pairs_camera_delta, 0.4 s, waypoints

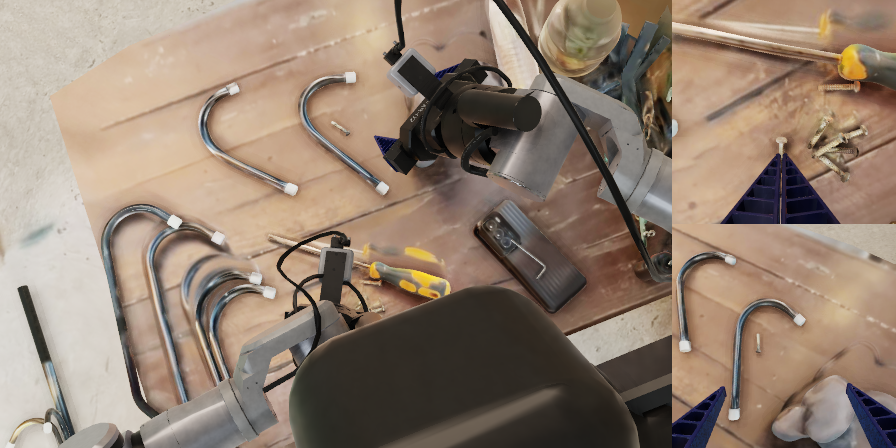R 89 -152 1105, -48 -25 84, 63 -76 14, 102. L -2 135 1173, 3 -8 100, 99 10 -2, 4. Camera 1193, 0 -17 -99

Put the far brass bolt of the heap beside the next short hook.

R: position x=+0 y=-1 z=-1 rotation rx=+0.2 ry=+0.0 rz=+0.0 grip=+1 | L: position x=-2 y=+0 z=+0 rotation rx=-0.1 ry=-0.2 rz=-0.1 grip=-4
